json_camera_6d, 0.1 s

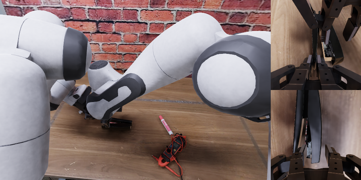R -133 153 775, -1 74 68, -4 67 -74, 33. L -171 138 828, 73 61 32, -23 66 -72, 7. Camera 701, 3 -74 -67
{"right": {"position": [-0.133, 0.153, 0.775], "rotation": [0.999, 0.037, -0.025, -0.044, 0.674, -0.737], "gripper": 0.033}, "left": {"position": [-0.171, 0.138, 0.828], "rotation": [0.649, -0.450, -0.613, -0.226, 0.656, -0.720], "gripper": 0.007}}

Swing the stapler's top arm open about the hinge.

{"right": {"position": [-0.138, 0.165, 0.786], "rotation": [0.999, 0.053, -0.011, -0.044, 0.677, -0.734], "gripper": 0.032}, "left": {"position": [-0.170, 0.138, 0.828], "rotation": [0.648, -0.450, -0.614, -0.226, 0.656, -0.720], "gripper": 0.000}}
